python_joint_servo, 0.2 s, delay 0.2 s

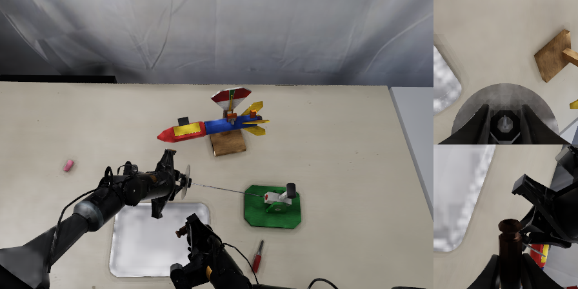R joints 81 82 -43 -71 40 10, 188 13 190, 71 40 -59, 48 33 81, 17. L joints -31 93 -54 -32 22 -76, 323 55 137, 42 -44 -79, 81 -21 55, 23. Camera -4 -3 926, 48 -5 -88, -2 -100 4
right.servo_j([1.414, 1.434, -0.754, -1.233, 0.692, 0.182])
right.gripper.move(0.017)
left.servo_j([-0.544, 1.626, -0.941, -0.553, 0.392, -1.330])
left.gripper.move(0.023)

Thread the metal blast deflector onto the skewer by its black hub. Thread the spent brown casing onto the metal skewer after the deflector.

right.gripper.move(0.000)
left.servo_j([-0.580, 1.643, -0.954, -0.521, 0.372, -1.387])
left.gripper.move(0.000)
